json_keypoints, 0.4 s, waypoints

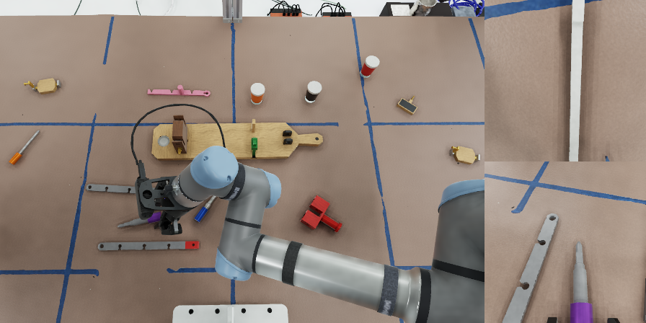R 328 186 22, -12 53 -84, 97 23 0, 49. L 350 658 24, 26 -4 -97, 15 99 0, 40. Camera 173 -11 813, 35 -2 -94, -2 -100 2
{"right": {"points": [343.1, 122.1, 122.6, 294.6, 178.2, 22.1, 362.2, 194.1, 22.3]}, "left": {"points": [318.9, 662.6, 139.9, 354.1, 687.3, 24.0, 345.4, 628.2, 24.1]}}

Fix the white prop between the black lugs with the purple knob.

{"right": {"points": [340.8, 129.0, 116.9, 292.3, 185.4, 16.5, 360.0, 201.4, 16.8]}, "left": {"points": [321.2, 661.6, 131.3, 356.5, 686.2, 15.4, 347.6, 627.1, 15.5]}}
